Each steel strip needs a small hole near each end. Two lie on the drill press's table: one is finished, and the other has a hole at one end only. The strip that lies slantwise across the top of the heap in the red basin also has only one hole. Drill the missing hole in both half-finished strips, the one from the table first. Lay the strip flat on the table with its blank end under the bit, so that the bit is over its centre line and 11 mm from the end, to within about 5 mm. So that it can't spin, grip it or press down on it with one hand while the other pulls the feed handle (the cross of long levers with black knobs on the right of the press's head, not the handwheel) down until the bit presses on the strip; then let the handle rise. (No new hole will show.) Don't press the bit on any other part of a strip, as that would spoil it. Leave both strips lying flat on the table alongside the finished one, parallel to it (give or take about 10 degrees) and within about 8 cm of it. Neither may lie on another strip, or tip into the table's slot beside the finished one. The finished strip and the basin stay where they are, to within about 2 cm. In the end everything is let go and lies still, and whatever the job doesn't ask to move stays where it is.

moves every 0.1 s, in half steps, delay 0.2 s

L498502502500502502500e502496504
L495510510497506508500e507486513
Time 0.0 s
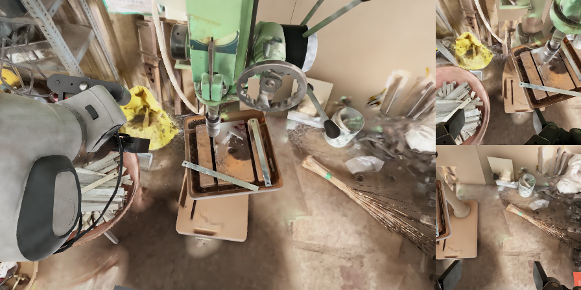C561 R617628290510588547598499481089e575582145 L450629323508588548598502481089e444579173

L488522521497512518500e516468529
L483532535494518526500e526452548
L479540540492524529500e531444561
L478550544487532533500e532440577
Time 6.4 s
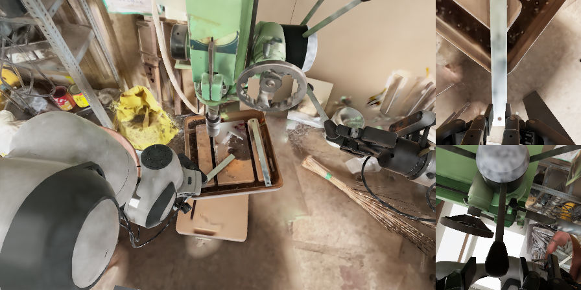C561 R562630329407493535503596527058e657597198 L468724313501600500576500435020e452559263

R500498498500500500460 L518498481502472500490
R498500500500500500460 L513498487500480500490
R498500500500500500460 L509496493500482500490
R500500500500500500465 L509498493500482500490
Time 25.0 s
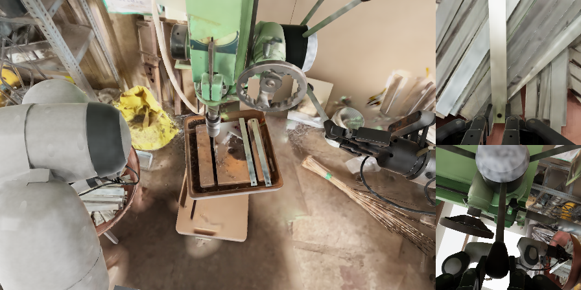C561 R562630329407493536503596526032e651587200 L403741348488599502445492583020e442581294

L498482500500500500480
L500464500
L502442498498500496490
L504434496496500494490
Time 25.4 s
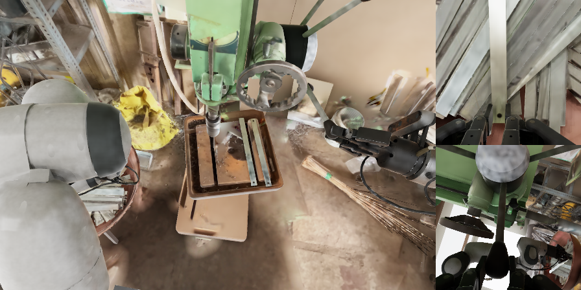C561 R562630329407493536503596526032e651587200 L402738349488599502445492583020e442579292

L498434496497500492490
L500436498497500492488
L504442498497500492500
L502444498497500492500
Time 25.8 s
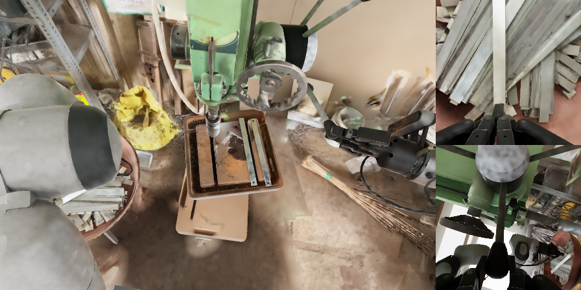C561 R562630329407493536503596526032e651587200 L403723349494600500444497583000e443571283

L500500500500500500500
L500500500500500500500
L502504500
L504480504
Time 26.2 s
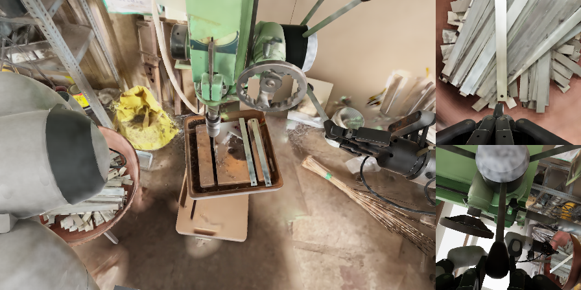C561 R562630329407493536503596526032e651587200 L403721348495600499444498583000e442568279

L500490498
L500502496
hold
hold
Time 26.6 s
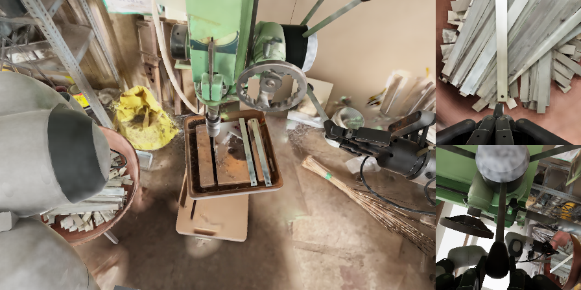C561 R562630329407493536503596526032e651587200 L403719349496600499444499583000e442568279

hold
L502522502498500502536
L504546504496500504536
L503564508494500506534
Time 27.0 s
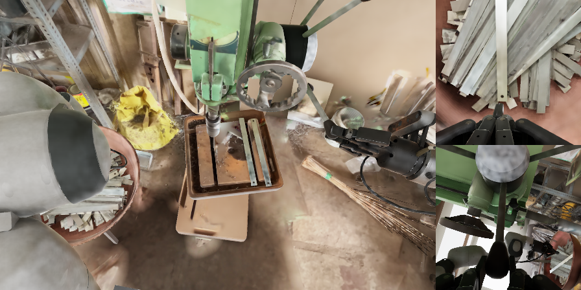C561 R562630329407493536503596526032e651587200 L403722348496600498444499583007e443570283

L503562512496500506525
L501548508498500502516
L500544504500498500507
L500534502
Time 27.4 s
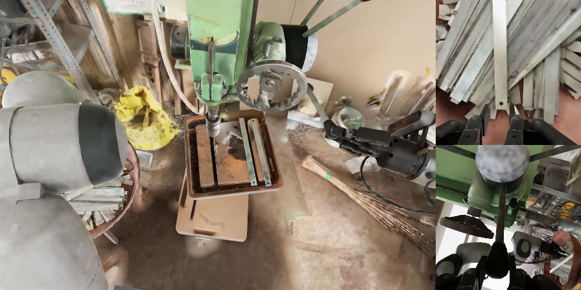C561 R562630329407493536503596526032e651587200 L404733349492600495444500583037e444576289

L498526504
L500518504
L500514504
L500510502
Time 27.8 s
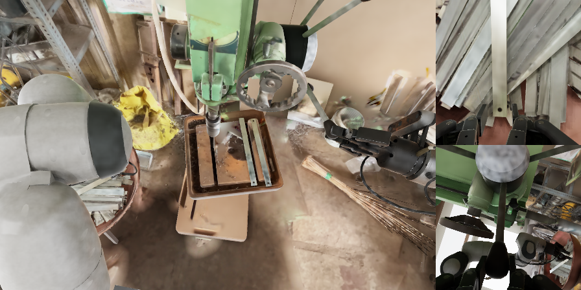C561 R562630329407493536503596526032e651587200 L404738349493600495444500583036e443580293

L500508502
L498504504
L495504508
L493502511
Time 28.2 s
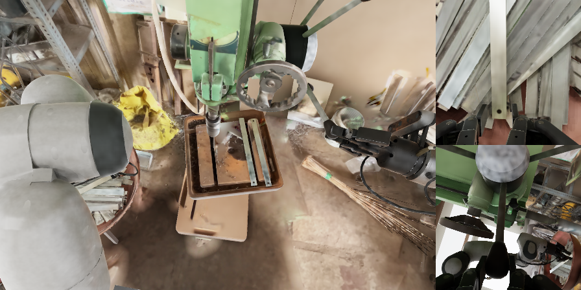C561 R562630329407493536503596526032e651587200 L404740349493600495444500583036e443581294

L493502513498496500500
L491502515498492500500
L491502515500492500500
L493504509
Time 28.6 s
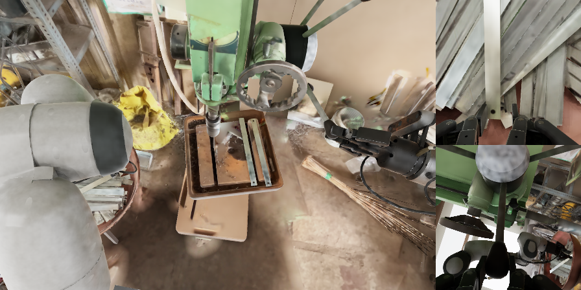C561 R562630329407493536503596526032e651587200 L402740352493600494441500581036e442582295

L493504507500494500500
L491504511500492500500
L491502511498494498500
L493504509498496498500
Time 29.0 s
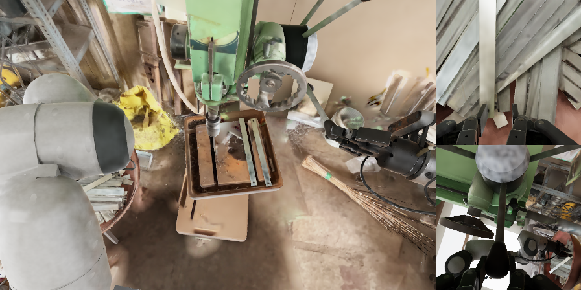C561 R562630329407493536503596526032e651587200 L401740354493600494438500578036e442584296

L493504509500496500500
L496504506
L500504504
L500502502
